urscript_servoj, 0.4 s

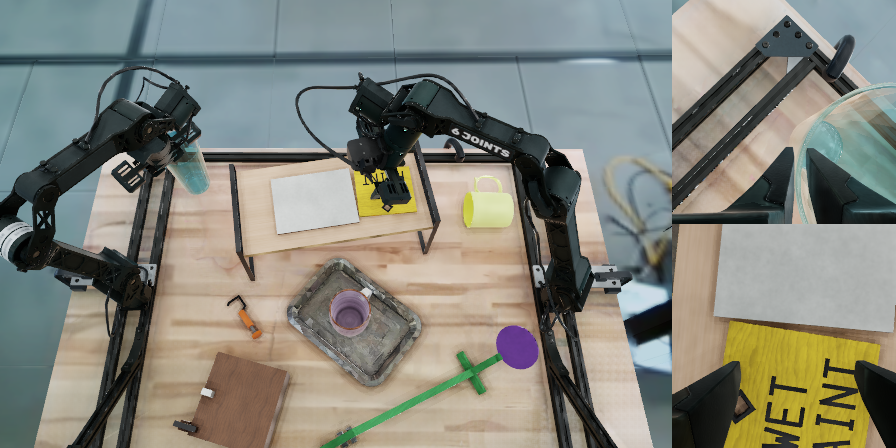R joints -29 119 117 -75 -15 -44, 191 -52 200, -11 34 -93, 96 27 -2, 61. L joints 58 79 65 -67 -24 -76, 254 385 179, 33 25 -91, 72 -69 6, 6. Camera -312 4 1072, 43 1 -91, 1 -100 -1
servoj([-0.5086, 2.0844, 2.0428, -1.3009, -0.2651, -0.7730]) # right
rq_move(63) # right
servoj([1.0053, 1.3748, 1.1271, -1.1726, -0.4135, -1.3218]) # left
rq_move(235) # left

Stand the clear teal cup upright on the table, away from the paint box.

rq_move(65) # right
servoj([1.0053, 1.3732, 1.1076, -1.1541, -0.4137, -1.3222]) # left
rq_move(255) # left
